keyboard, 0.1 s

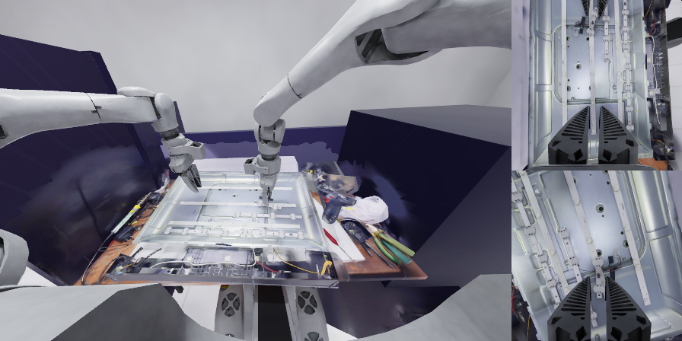R 34 442 498, 0 98 17, 36 -16 92, 34. L -277 368 512, 9 99 9, -9 10 -99, 24. Base. Camera 565, -2 50 87, 100 5 0

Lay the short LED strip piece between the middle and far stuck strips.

R> d3 s1 z5 L> x1
